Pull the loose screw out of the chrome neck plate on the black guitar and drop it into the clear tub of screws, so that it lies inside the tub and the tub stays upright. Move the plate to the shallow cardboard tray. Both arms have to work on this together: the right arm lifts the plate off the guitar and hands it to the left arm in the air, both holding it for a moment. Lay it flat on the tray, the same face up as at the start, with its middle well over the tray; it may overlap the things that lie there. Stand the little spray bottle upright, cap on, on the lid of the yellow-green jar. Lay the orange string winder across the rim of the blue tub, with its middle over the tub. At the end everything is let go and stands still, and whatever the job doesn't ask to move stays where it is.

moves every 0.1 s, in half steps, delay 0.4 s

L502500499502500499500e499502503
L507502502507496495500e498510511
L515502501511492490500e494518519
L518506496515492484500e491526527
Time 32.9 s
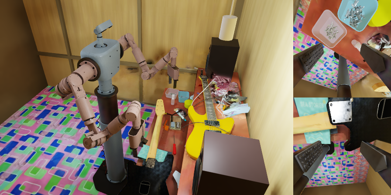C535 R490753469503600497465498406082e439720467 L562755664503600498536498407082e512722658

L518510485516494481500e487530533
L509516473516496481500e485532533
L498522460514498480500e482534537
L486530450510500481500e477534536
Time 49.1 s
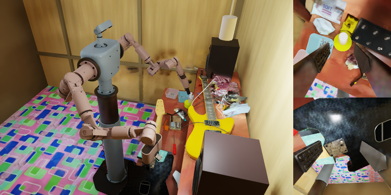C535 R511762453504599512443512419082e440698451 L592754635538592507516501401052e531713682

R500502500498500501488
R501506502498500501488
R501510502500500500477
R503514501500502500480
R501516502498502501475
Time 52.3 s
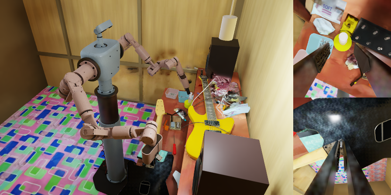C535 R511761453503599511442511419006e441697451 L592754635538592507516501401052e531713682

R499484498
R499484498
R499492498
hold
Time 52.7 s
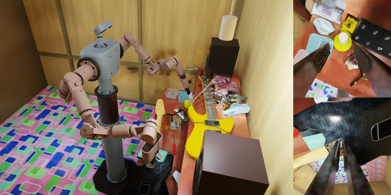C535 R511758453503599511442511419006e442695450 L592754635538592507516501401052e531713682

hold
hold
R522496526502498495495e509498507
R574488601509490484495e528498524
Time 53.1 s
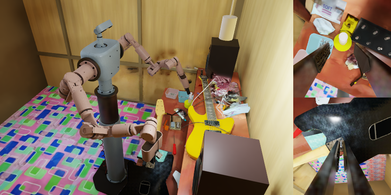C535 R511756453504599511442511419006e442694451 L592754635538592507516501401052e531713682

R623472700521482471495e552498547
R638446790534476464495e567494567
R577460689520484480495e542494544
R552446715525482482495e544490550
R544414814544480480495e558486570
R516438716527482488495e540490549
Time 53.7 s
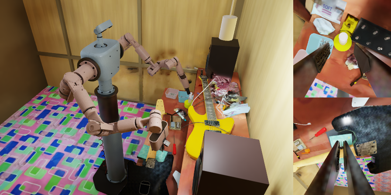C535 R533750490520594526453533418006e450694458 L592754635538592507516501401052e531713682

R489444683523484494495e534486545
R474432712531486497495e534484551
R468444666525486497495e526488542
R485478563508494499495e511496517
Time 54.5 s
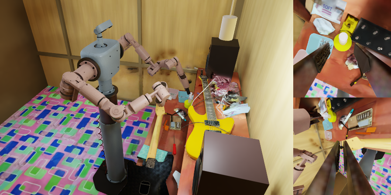C535 R537727568523574563474567430006e465690476 L592754635538592507516501401052e531713682

L499500496500504500500e500500500
L491498488501512504500e501498497
L485496478501524508500e503494497
L479492465500534511500e505492496
L471488457500544511500e505490496
L466484453500552511500e507488495
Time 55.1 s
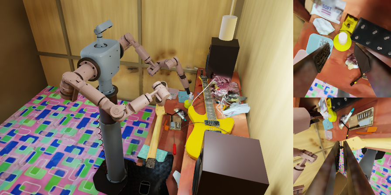C535 R537727568523574563474567430006e465689477 L591754634537593506512501401052e531713681

L462482450497554510500e507488495
L459478447495558508500e507486495
L455474448496560508500e508486493
L455472453496558506500e507484491
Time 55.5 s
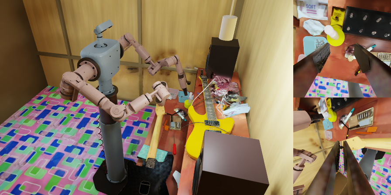C535 R537727568523574563474567430006e465689477 L585752626529596496478502402052e532711680

L457472454493554505500e506486493
L462474461493548503500e507488495
L467478469494540502500e505490496
L475482477496528501500e505492496
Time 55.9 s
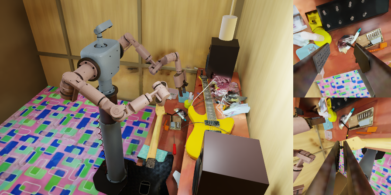C535 R537727568523574563474567430006e465689477 L577748616520597484442498419052e533708679

L484488487497516499500e501496497
L494496496497506499500e500500500
hold
hold
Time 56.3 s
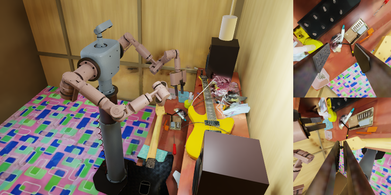C535 R537727568523574563474567430006e465689477 L569743608510596474417494445052e535706678

hold
hold
L498498494500506500500e501496497
L485496478496516500500e500496494
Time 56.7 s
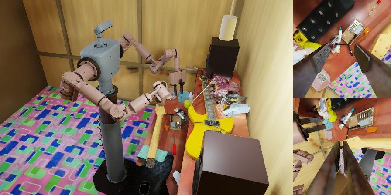C535 R537727568523574563474567430006e465689477 L568742607510596473415494447052e535706678

L471490457489530500500e499500492
L458486443485542499500e498500488
L447478432480550499500e497498486
L439472427478554498500e497498486
L434466426475554495500e496498484
L436462430472554493500e496500484
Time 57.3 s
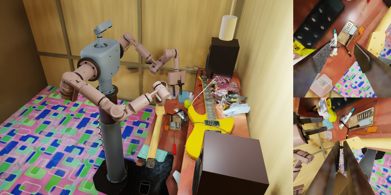C535 R537727568523574563474567430006e465689477 L564741601505594467407492464052e535706677

L438462438475548495500e497498486
L446464447477538496500e498498488
L460472461481528494500e497500491
L475482479489516498500e498500494
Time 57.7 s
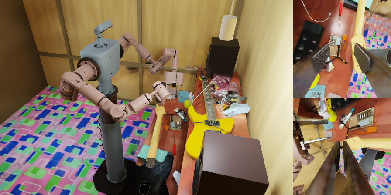C535 R537727568523574563474567430006e465689477 L549733584489586450401494512052e534706674

L491494493496506500500e501498497
hold
hold
hold
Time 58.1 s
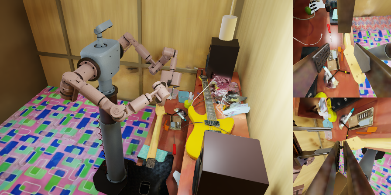C535 R537727568523574563474567430006e465689477 L540727576480579442406501534052e533706672

hold
L497512491e495504493
L491536471e486516484
L488542468e485518482
L492524484e492508490
L497506497
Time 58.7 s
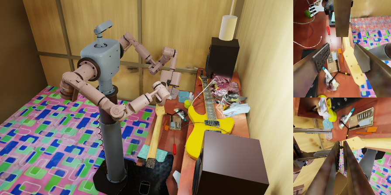C535 R537727568523574563474567430006e465689477 L540728574480578441406501535052e533706672

hold
hold
hold
L500500500502500499460
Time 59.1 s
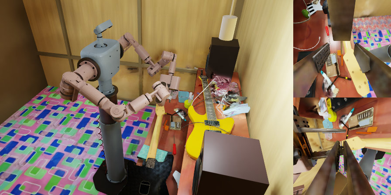C535 R537727568523574563474567430006e465689477 L538733570479578442406501535052e531708670

L500500500500500500460
L500500500500500500474
L500500500500500500488
hold
hold
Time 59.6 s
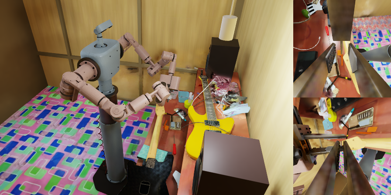C535 R537727568523574563474567430006e465689477 L538733570479579442406501535019e531708670

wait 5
R500500500500500500518
R500500500500500500518
R500500500500500500509
hold
hold
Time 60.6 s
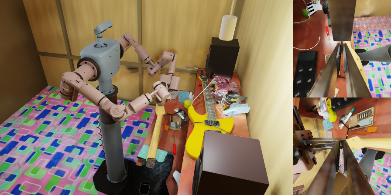C535 R537727568523574563474567430010e465689477 L538733570480579442406501535004e531708670

hold
R499492496
R497484493
R497474491500500500517
R496468489500500500517
R498466488502500499522
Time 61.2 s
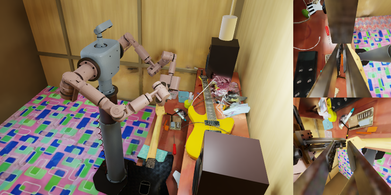C535 R537727568523575562474567430023e465689477 L538733570480579442406501535004e531708670

R498468488500500500518
R497476491500500500513
R498480494499500498509
R500490496
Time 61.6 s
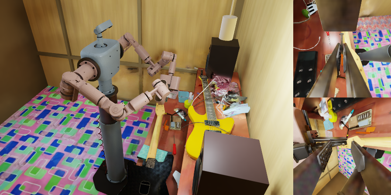C535 R536721566523574562473567430053e465686475 L538733570480579442406501535004e531708670

R500496500
hold
hold
L513524525509496501497e503500509
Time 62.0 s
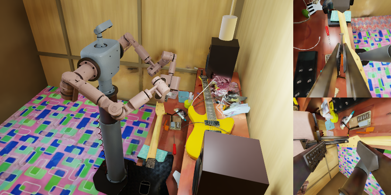C535 R536717564524575562474567430066e465684474 L538733570480579442406501535004e531708670

L545582592533488496497e508504533
L581640683560476495497e512510566
L598662769581466493497e513510591
L560594678551478494497e508506561
L552576705555478494497e505504566
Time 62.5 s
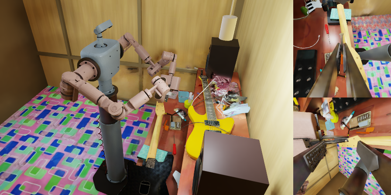C535 R536717564524575562474567430066e465684474 L540737575481582446406500533004e531709672

L560580804583466493497e506500590
L536546706554476495497e502500563
L521516682547480495497e499498556
L518502715557474494497e500494562
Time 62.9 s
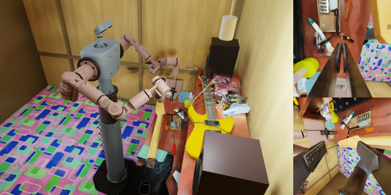C535 R536717564524575562474567430066e465684474 L556763618492599486401493512004e533710686

L510496665545480494497e499494549
L502496563516494498497e499498520
L500500513
hold
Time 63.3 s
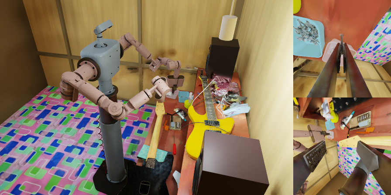C535 R536717564524575562474567430066e465684474 L564771673494594534401499487004e534710700

hold
hold
L500512500
L498524501
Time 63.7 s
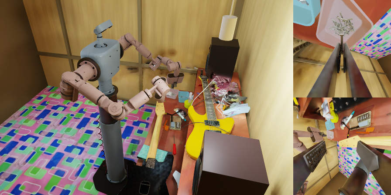C535 R536717564524575562474567430066e465684474 L565771681494591541401501484004e534710705

L498516501
L498516501
L498524501
L499530503
L499522503
L498522501
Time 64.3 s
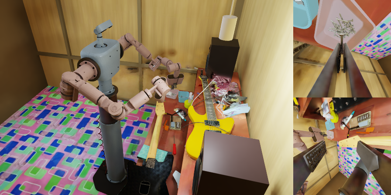C535 R536717564524575562474567430066e465684474 L565775681494591541401501484004e533711705

L500526500
L498516501
L498504501503500501522
L500500500502500499522
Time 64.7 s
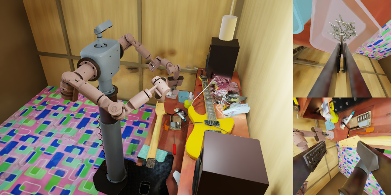C535 R536717564524575562474567430066e465684474 L565779682494591541401501484004e532712705

L502500499500500500509
hold
hold
hold
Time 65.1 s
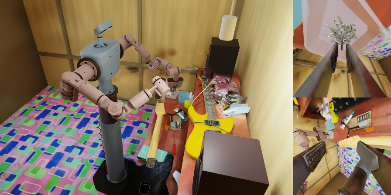C535 R536717564524575562474567430066e465684474 L564782682494591542401500484020e531713705

L500486500
L500472500
L499458498500500500515
L500448500499498498515
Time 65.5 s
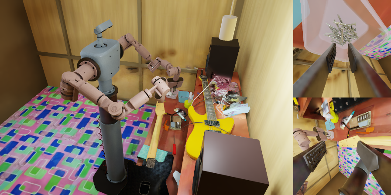C535 R536717564524575562474567430066e465684474 L564783682494591542401500484025e531713705

L502446499499500498520
L502450499500500500516
L502460499500500500519
L502468499500500500515
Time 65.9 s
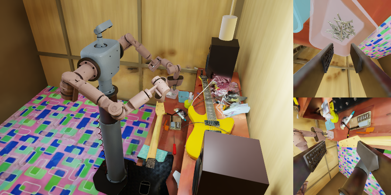C535 R536717564524575562474567430066e465684474 L564776681493590542401500484037e533712704

L501484497
L501496497
hold
hold
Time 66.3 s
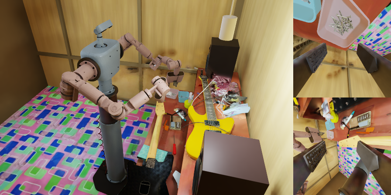C535 R536717564524575562474567430066e465684474 L564766682493590542401500484070e535708704

R501510487500504504500e498500494
R505536449497516514500e489498481
R508568401490532525500e477496462
R505596353485548535500e466494444
R495612314484562542500e455490431
